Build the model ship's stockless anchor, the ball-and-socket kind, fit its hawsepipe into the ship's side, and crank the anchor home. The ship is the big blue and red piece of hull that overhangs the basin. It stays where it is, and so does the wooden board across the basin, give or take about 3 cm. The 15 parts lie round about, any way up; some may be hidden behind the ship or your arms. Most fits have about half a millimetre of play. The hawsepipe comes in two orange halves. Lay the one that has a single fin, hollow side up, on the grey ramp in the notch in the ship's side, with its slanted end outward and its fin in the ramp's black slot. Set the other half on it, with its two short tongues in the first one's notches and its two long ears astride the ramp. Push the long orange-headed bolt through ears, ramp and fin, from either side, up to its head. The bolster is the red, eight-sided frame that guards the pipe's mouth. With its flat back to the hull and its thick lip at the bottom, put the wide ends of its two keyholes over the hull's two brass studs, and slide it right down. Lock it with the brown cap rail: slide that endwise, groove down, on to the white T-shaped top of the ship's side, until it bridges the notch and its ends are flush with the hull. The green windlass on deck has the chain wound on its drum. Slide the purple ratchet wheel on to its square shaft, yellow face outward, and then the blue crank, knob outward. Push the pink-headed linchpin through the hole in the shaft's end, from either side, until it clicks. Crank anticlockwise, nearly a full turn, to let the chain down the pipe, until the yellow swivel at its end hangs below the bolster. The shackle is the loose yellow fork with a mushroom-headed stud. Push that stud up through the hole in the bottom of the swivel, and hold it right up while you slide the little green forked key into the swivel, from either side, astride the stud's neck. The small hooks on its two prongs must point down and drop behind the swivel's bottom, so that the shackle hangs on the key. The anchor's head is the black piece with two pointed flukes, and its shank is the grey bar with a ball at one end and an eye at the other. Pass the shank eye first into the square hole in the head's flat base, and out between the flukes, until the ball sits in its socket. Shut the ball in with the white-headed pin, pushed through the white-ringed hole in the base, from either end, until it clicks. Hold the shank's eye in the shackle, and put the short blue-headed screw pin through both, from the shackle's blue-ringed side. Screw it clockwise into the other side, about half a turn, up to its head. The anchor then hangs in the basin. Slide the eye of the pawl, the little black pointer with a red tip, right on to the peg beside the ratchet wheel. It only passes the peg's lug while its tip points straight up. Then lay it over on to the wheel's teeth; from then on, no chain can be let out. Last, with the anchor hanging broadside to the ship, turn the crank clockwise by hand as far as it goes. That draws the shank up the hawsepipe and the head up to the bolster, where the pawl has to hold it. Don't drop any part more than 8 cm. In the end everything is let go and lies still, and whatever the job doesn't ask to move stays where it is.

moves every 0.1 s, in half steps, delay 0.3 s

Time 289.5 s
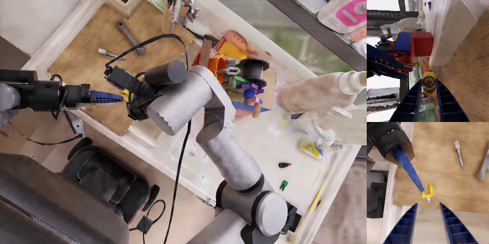C580 R487659285460590517546503589040e550607222 L478669287598521504479598495024e369651231

R495508507492488497500
R498508507489484496500
R498508510488482495500
R497506508488486495500
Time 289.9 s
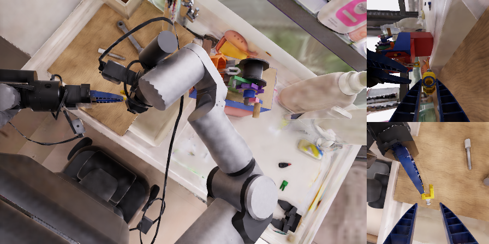C580 R485660287462592506535508593040e544605230 L478669287598521504479598495024e369651231

R495504504493494498500e483480517
Re498484504
R504502499
hold
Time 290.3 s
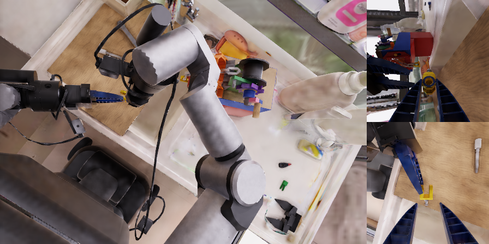C580 R485661289465593495526514596040e538602236 L478669287598521504479598495024e369651231

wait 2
R495516494503502500500
R491526489504502499500
R494524487
R494520492502500499500
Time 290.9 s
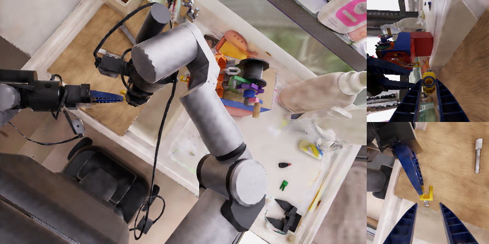C580 R485662289465594496526514596040e538601236 L478669287598521504479598495024e369651231

R495520497
R493520495
R495512497
R493512498
